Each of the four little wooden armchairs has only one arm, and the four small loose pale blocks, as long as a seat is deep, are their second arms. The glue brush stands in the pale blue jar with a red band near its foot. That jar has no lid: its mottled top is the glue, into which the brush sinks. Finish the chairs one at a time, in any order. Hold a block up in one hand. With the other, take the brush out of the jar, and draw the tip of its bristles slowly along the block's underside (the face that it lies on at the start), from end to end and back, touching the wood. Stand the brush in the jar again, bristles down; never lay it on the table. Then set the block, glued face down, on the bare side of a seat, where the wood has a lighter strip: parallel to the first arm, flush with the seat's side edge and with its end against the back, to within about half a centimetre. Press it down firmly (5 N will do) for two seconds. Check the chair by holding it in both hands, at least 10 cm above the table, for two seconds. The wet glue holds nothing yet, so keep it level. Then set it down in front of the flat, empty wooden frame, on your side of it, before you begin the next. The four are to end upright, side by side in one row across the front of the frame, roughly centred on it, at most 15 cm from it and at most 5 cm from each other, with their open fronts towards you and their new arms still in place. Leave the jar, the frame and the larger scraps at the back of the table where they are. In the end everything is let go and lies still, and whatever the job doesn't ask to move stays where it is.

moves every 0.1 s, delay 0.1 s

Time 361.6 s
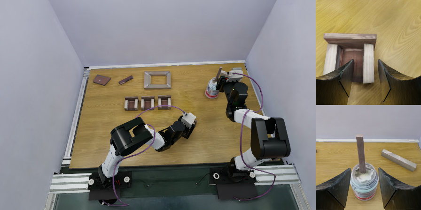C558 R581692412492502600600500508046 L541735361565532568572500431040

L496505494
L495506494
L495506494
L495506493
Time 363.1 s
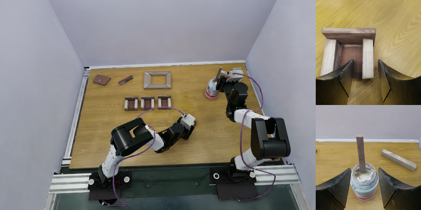C558 R581692412492502600600500508046 L540736359566532568572500431040

L500501499500500500495
L500501500500500500495
L500501500500500500495
L500501499500500501491
L500501499500500500495
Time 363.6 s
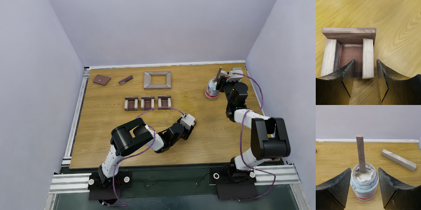C558 R581692412492502600600500508046 L540736359565532568572501431034

L500501499500500500491
L500501500500500500491
L500501500500500501495
L500501500500500501491
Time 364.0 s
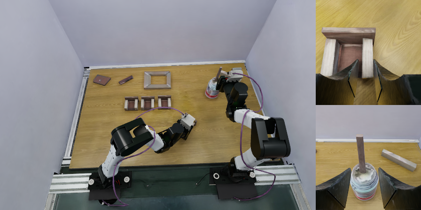C558 R581692412492502600600500508046 L540736359566532568572501431024

L500501501500500501491
L500501501500500501495
L499501501499500501493
L499501501499500501495
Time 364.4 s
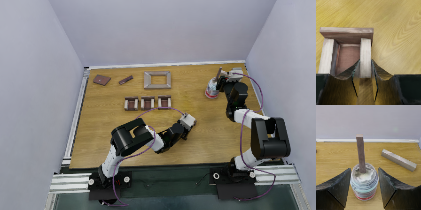C558 R581692412492502600600500508046 L540736359566532568572501431016

L499501501500500501495
R495499497498497499500 L499501501500500501506
R491499494496493498500
R483498489491488495500 L499496501
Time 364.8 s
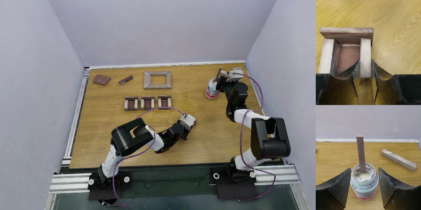C558 R581692412492503600600500508046 L540736359566532568572501431016

R477496485488483492500 L499490501
R473497482485480491500 L499478501
R471503480483478490500 L499465501
R471512479481478490500 L500451501
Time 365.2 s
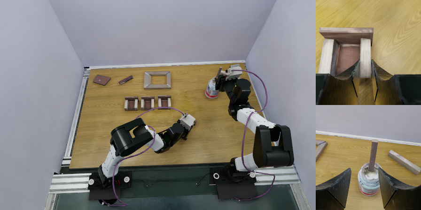C558 R575686408478509597597495522046 L540736359565534568572501431016

R472518478480479490500 L503438503
R476519480482482491500 L505440504502500497500
R476516479483483492500 L506438508502498496500
R475512478483482492500 L503441510501496497500
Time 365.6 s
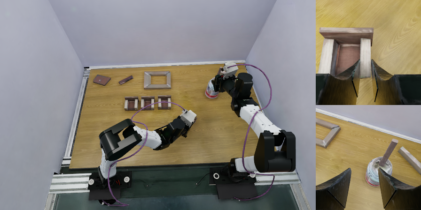C558 R569686404464524590592491539046 L539724358565535568572501431016

R476510480486483493500 L502448510501495498500
R474508478485481492500 L498449520501488498500
R473510475483480491500 L495452530501482497500
R470510473481478490500 L492461534501479497500
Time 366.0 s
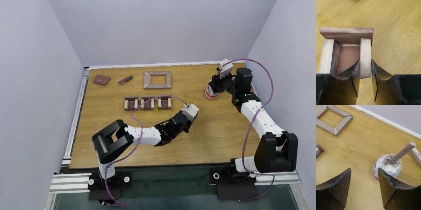C558 R564685400454535581584489552046 L539714361561535571575503434016

R468512472480476490500 L490467535501478496500
R468520470477476490500 L489477530501481497500
R469526468475476489500 L489485526500483498500
R467526467475476489500 L492490520500488498500
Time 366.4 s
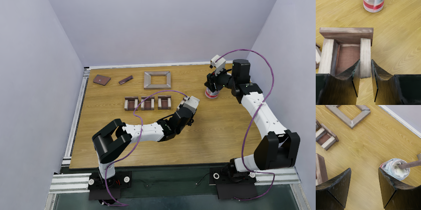C558 R556681396443548567571488569046 L538707368550533580585503447016

R466524466475476489500 L495491515500491498500
R463527469478479491500 L497489511500494497500
R465529473481484493500 L499486511501495497500
R468530477484488495500 L500485510501496496500
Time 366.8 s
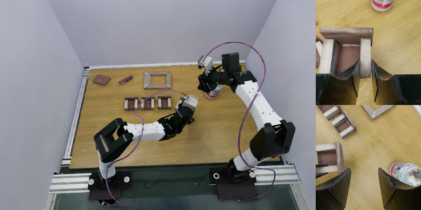C558 R547682391438561550557492582046 L537708370544535583587504452016

R474526483486491495500 L501485510501496496500
R482520489490494496500 L501485510501497496500
R487518493492497497500 L501485510501497496500
R490518494493498497500 L501485510501497496500
